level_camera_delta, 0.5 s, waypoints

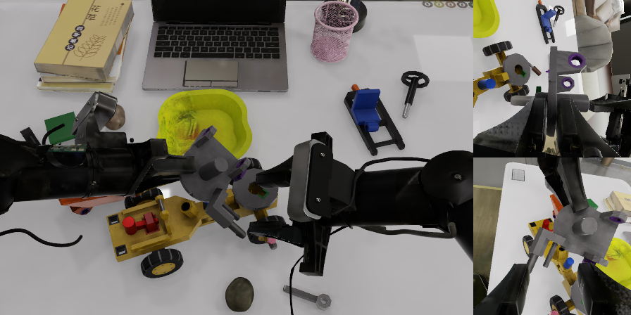R 34 506 277, -82 52 23, 14 -21 97, 44. L -72 506 328, 80 48 35, 56 -81 -17, 8. Camera 726, 0 83 56, 100 0 0

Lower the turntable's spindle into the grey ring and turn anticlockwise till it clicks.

R494484485496489511501 L500520463495501501492
